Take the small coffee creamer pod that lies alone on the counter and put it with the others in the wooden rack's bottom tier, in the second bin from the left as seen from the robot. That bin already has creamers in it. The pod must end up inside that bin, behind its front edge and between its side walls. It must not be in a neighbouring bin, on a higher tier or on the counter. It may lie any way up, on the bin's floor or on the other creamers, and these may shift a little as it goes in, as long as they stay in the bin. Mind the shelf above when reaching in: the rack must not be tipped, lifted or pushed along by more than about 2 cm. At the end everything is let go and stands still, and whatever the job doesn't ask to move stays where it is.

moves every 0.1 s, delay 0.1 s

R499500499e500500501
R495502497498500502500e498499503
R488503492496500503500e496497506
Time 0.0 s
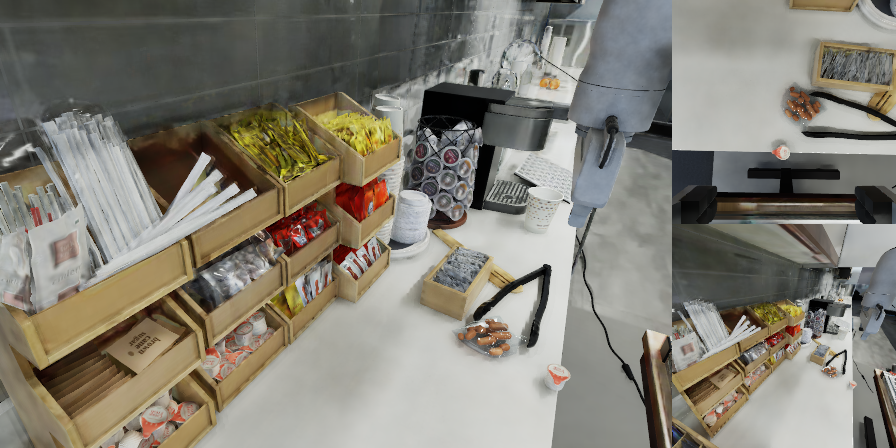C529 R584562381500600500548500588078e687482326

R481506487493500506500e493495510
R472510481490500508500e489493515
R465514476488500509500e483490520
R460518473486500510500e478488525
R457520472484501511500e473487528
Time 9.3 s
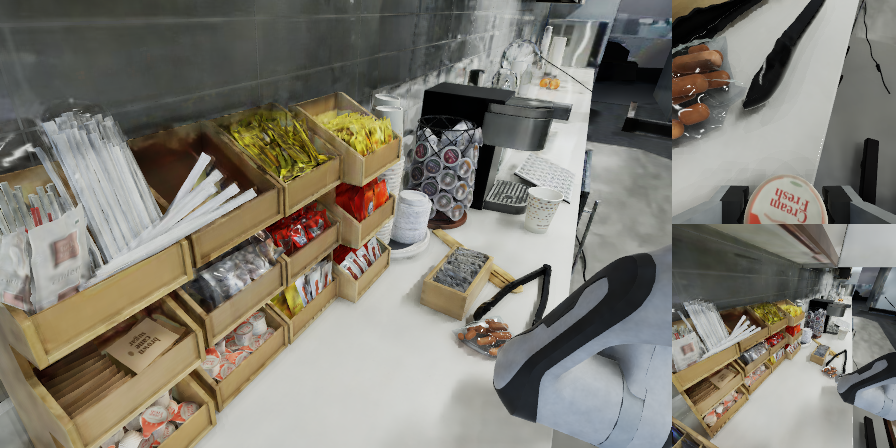C529 R594637376508588547599500483027e603505310

R504499500499501500495
R504499500499500500495
R504499500499500500495
R504499499499500500495
R503499499499500500495
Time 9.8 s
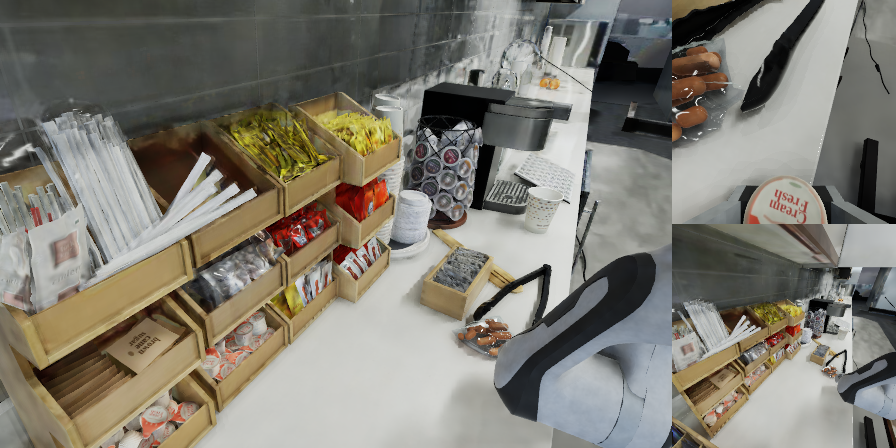C529 R594636376508588547599500483022e603505310

R504500498499500500495
R504500498499500500495
R504499498499500500495
R504499498499501500509
R504500498
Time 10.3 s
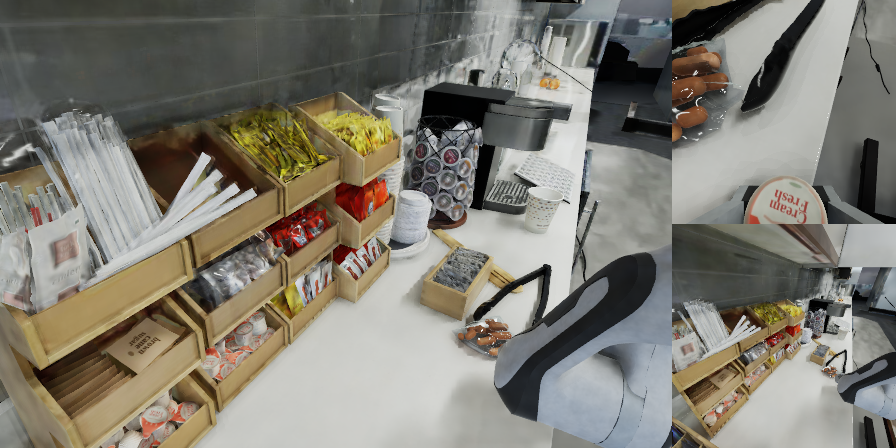C529 R594636376508588547599500483022e603505310

R503500498
R503500498
R503499498
R503499498
R503499498
R503499498
R503499498
R503499498
R503500498
R502499498
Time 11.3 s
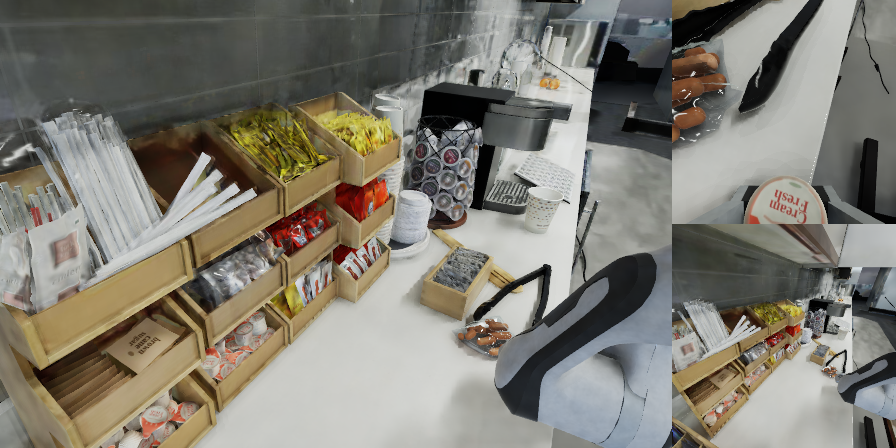C529 R595636376508588547598500482022e603505310

R502499498
R501499498
R501499498
R501499498
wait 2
R500499498
R500499498
R500499498
R496488498499499500500
R493477498499498500500
R482464497499494500500
R471455496499490501500
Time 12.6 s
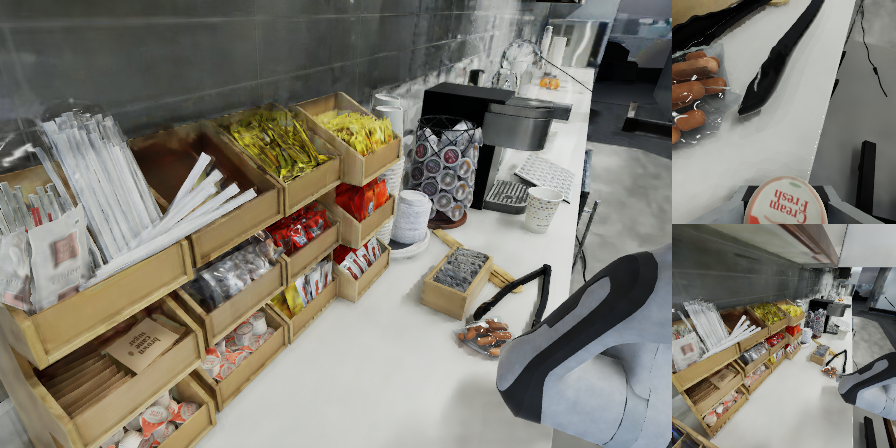C529 R594634376509587549599499484022e604502313

R455452494499484501500
R442452494499480502500
R432459493500476502500
R427467494501475501500
R426475494503474501500
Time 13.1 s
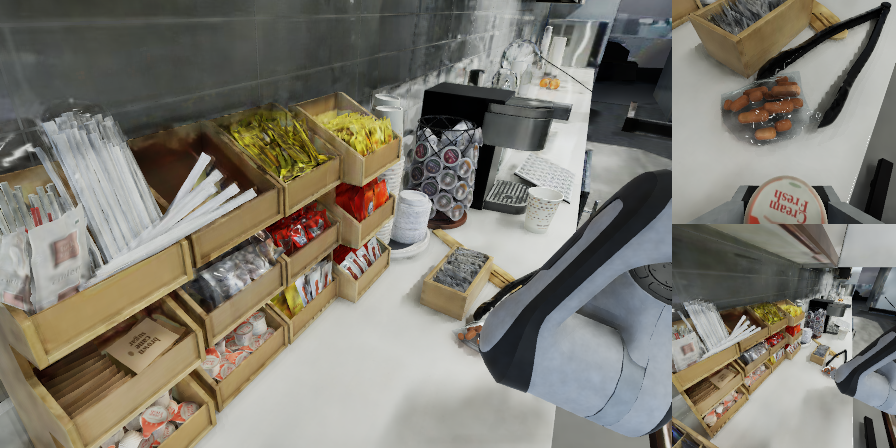C529 R576619373495587549600501509022e610492323

R426482495505474500500e492507496
R426487495506475500500e486514489
R424491495508475500500
R420496496509475501500
R418500496510474502500
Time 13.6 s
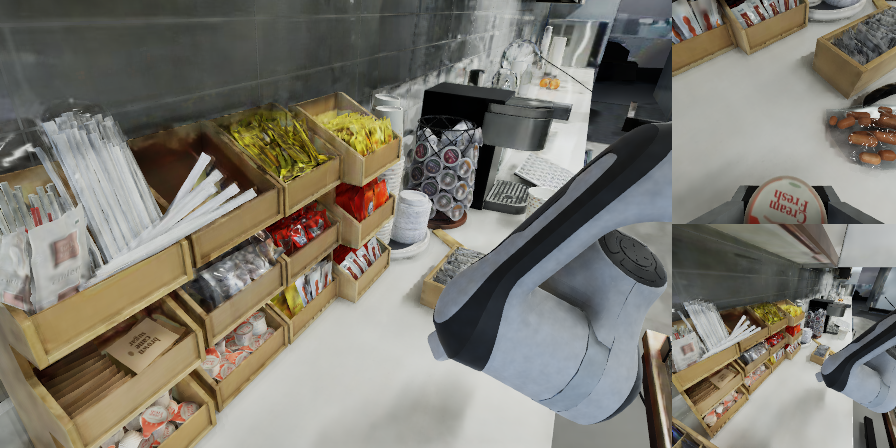C529 R549612369476585547591503541022e610493323

R418503496511475502500
R417504497511475503500
R416505497512476504500
R415505497512477505500
R416504497512480507500
